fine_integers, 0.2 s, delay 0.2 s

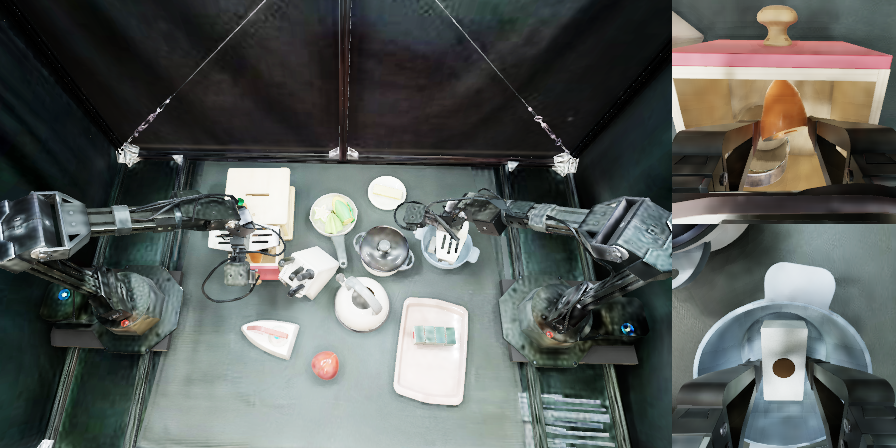R 172 -256 26, 0 0 -100, 96 -28 0, 35. L 139 200 65, 2 -3 -100, -4 100 -3, 35. Camera -210 -12 1015, 40 2 -91, 3 -100 -1
17227,-25573,2594,25135,18828,-14,3481,13854,20031,6531,-679,31215,-443,3470

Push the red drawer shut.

17250,-25553,2593,25179,18854,-11,4836,13071,20571,5178,-535,31452,-134,4970
